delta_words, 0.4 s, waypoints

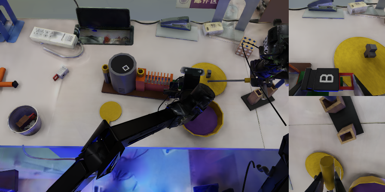R 372 706 444, 3 97 25, -5 25 -97, 15. L 166 773 469, 12 49 86, 99 -1 -13, 65. Camera 840, 1 88 47, 100 -1 0

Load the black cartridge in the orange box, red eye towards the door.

R right 0 tipaway 0 close 15 L down 9 tipnear 1 tipleft 1 close 41
